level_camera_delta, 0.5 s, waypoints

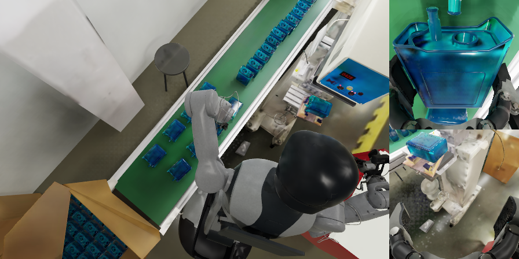R 835 1050 154, -6 28 96, 100 -1 7, 121. L 147 1267 348, 0 100 1, 85 0 -53, 107. Camera 1290, 0 97 24, 100 0 0

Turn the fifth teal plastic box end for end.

L500500500500500500499
